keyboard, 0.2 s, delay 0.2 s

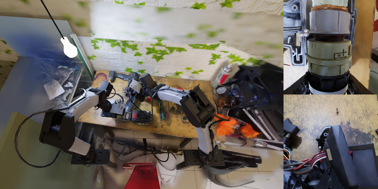R -72 853 482, -65 71 28, 38 -2 93, 0. L -184 859 350, 25 97 -3, -17 2 -98, 42. Camera 906, -2 87 49, 100 2 0

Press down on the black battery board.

L> r1 x42
